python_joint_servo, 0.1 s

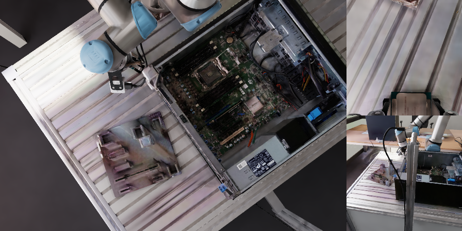R joints 4 -101 148 -123 -94 -18, 127 -209 14, -10 23 -97, 92 38 0, 53. Camera 417 -251 1092, -6 4 -100, 58 82 0
arm.servo_j([0.073, -1.759, 2.585, -2.151, -1.643, -0.309])
arm.gripper.move(0.053)

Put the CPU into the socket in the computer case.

arm.servo_j([0.074, -1.751, 2.587, -2.161, -1.643, -0.309])
arm.gripper.move(0.054)
